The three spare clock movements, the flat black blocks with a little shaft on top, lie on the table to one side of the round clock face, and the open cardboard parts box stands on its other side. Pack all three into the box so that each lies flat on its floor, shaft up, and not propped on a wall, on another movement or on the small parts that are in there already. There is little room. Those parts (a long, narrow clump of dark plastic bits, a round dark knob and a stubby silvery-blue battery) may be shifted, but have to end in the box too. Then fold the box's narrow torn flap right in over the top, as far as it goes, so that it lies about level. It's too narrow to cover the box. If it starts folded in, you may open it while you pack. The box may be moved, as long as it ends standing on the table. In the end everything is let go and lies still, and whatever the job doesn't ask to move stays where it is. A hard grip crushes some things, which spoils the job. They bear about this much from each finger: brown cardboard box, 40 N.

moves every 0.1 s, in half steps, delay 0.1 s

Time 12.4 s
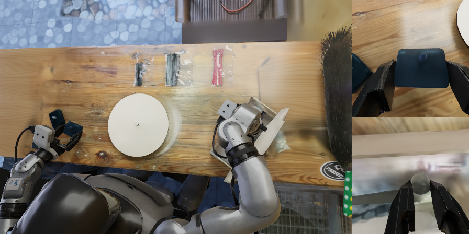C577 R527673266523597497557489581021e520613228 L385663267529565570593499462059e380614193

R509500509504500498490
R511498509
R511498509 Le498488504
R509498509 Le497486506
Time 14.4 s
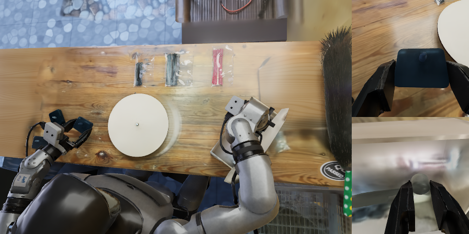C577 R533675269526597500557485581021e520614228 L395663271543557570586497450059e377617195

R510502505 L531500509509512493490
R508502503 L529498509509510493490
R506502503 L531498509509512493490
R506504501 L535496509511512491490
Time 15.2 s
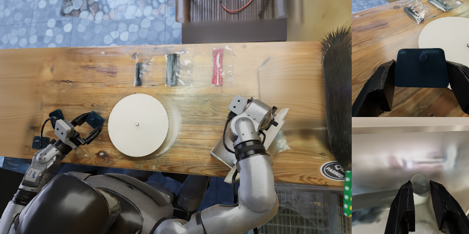C577 R535676270526597501556484581021e520615229 L405663274557545569579495438059e374624199

R506502501 L531494507511510491490
R504504500 L537492507511512489490
R504502500 L540494506509514489490
R504504500 L540494506509514491490
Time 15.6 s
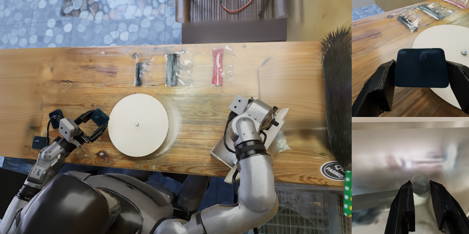C577 R536676270526597501556484581021e520616229 L410662276562537569575495434059e373627201

R502504498 L530494503509510493490
R502504498 L530494503509510493490
L534492503509512491490e492512519
L540492502509514491490e490512525
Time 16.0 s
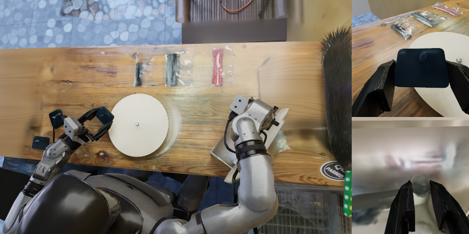C577 R536676270526596501556484581021e520616229 L415662277568531567572494430059e373631204

L542492502509514491490
L542490502509514491490
L536492501509512491490
R502502498502500500514 L534492499507514493490
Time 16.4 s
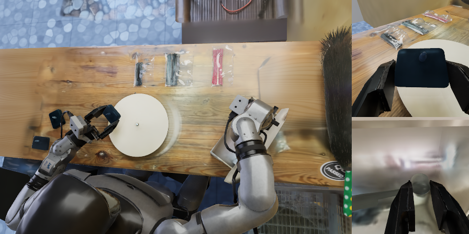C577 R536676270526596501556484581021e520616229 L421661278574524563566494425059e371634208

R500502498502500500506 L538490498507514493490
L543490496507516493490
L543490496507516493490
L543492496507516493490
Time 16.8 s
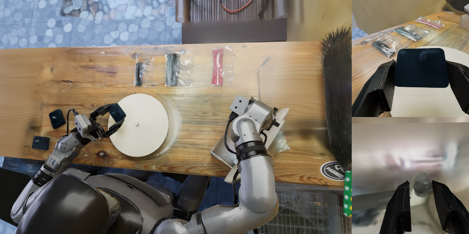C577 R537677270527596502556483581027e520616228 L426660279579518559561494421059e371637211

R498502500 L541492496507516493490
L541492494507518495490
L543492492505518494490
L543494490504518496490
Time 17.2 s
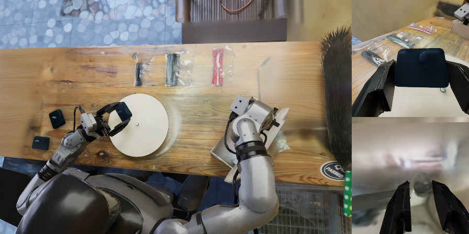C577 R537677270527596502556483581027e520616228 L432659279584513553554495416059e371641215

L543494488504518496490e497508534
L541494490504518496490e497508536
L541490490505518494490
L531490493505512494490
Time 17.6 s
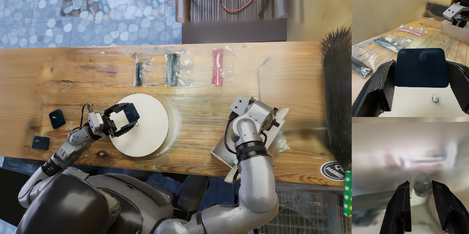C577 R537677270527596502556483581027e520616228 L438659278588511545546495411059e370643220

R498498500 L531492491504514498490
R498494500 L535494489504516500490
R496490500 L539494488504518500490
R496486500 L539494488502518500490
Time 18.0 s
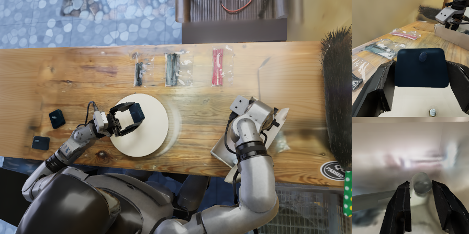C577 R536677270527596502556483581027e520616228 L443658278592509539540496408059e371645224

R498484500 L541494488502520500490
R502482504 L533496489502516500490
R501476506 L531496487502516502490
R501470506 L534496485502518502490
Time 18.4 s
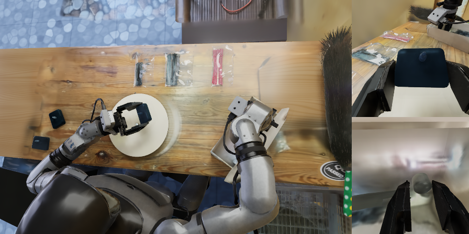C577 R535676270525597501556485581027e520615228 L448658277594509531532497405059e372647230

R499466506 L539494486502520502490
R499464506 L540496484502520502490
R499470506 L532498485500518504490
R500466504 L530498485501518506490
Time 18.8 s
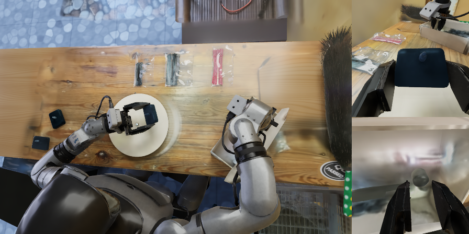C577 R534672270525597501556485581027e520613228 L454658276597511523523498403059e374649235

R500462504 L532498485501518506490
R497456506502500498500 L534498483501520506490
R495458506 L534500483501520506490
R499466506 L523500486501516506490
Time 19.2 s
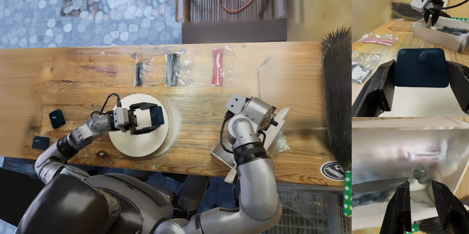C577 R532668270524597500557486581027e520610227 L459658275598514514514498401059e375650241

R498468504504500504500 L523502486501516506490
R494464503503500510500 L527500486501518508490
R487458507503498516500 L531498487503520508490
R487460509505498516500 L528502484501518510490
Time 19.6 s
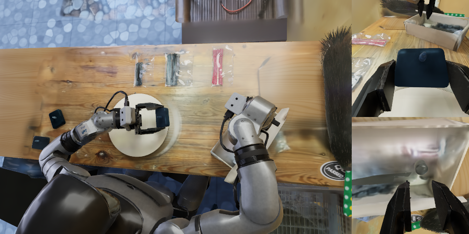C577 R531664269519598499557490581027e520608226 L463659273598518506506499400059e378651246

R487462507504500520500 L528506484503520512490
R483460506504500522500 L532506485503522512490
R481458508504498526500 L534508485503524514490
R487468509504498518500 L523506488503516512490
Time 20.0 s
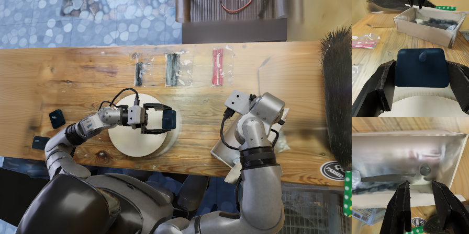C577 R528659269506600498558498581027e520606225 L468660272597524495495499400059e382651253

R497478510505500509500 L521508490505516512490
R501482508 L525508490505520514490
R501484508e494480499 L531508491506522517490
R501486508e492478501 L521508492507516515490
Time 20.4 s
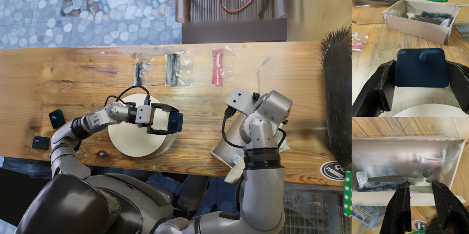C577 R527657269499600498558502582027e520606225 L473662270594532485485498401059e387651259

R504490504 L517512494507516515490
R504498500 L520512496508518517490
R502496502 L526514496510522521490
R502496502 L518510498508516517490
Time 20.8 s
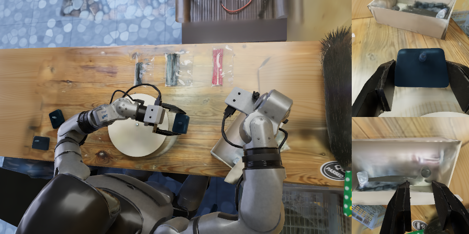C577 R527656270499600499558501582027e519604225 L476665269588541476475498403059e393650264

R502496502 L514516499508514517490
L516516501510516517490
L522518502512520519490
Re494486501 L516512503511514515490
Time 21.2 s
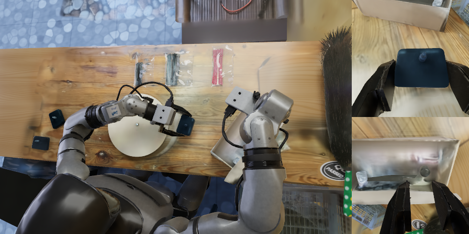C577 R527656270500600500558500581027e519603225 L479669268580551469466497406059e399648268

Re494484501 L512516505511512513490
L511516507513512513490
R498506498 L515518509513514513490
L513510509511512509490
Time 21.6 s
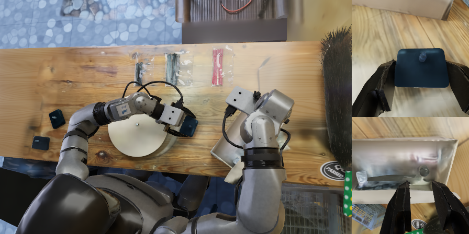C577 R527655270500600500558500581027e518602225 L481674267572559465459495409059e404647271

L509510509509508507490
L509510509510506503490
L507508509510504503490
L501506508508502505490
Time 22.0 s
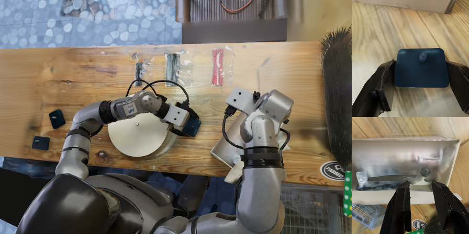C577 R527656270500600499558501581027e518602226 L483676267569562463455497411059e407647272

L497504508505500507521
L497504508504500504521
L497502508504498504515
L497502512506498505500
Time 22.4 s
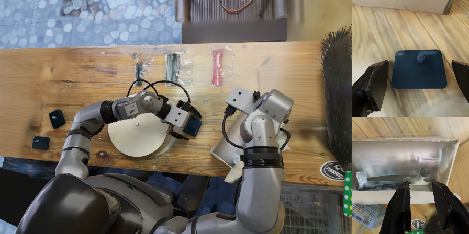C577 R527656270500600500558500581027e518601226 L483677267568562461452497412077e408647272

L493494513506498505500
L491486513
L487476509
Re494488501 L489466507
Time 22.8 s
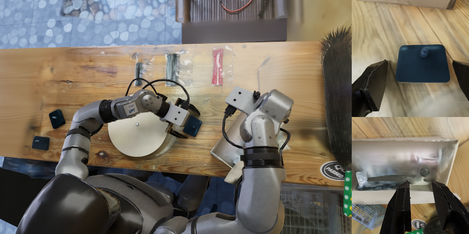C577 R527656270500600500558500581027e518601226 L482677269567565464454498411079e407646273

Re494488501 L492462503
R494504495498494500540 L493458505501496492500
R490506495498488500540 L493456509501488490500
R484504497500482500529 L491456513501482490500
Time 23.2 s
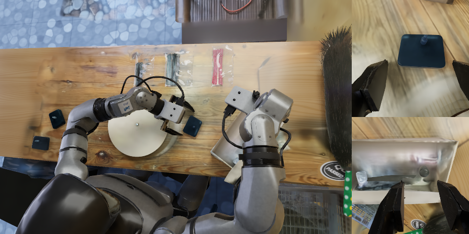C577 R526655270500600500557500582050e517600226 L478674271566567467459496409079e405644273

R488500499500482500510 L493462511501484490500
R488500501500482498500 L491464511503484490500
R486498503500480498500 L489468513503482490500
R484498503502480498500 L485470515503480490500
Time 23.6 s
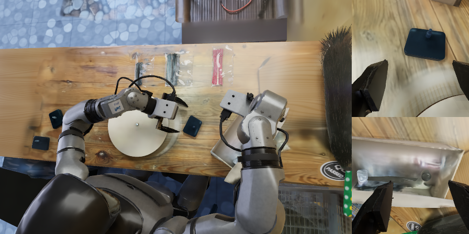C577 R524656270500600499548501588069e518600225 L474672274570567476471496404079e400643272

R486496501502482500500 L489470513503482490500
R486498501502482500500 L489470515503482490500
R484496503502480500500 L486470517503480490500
R482496502502480500500 L482472516503480490500
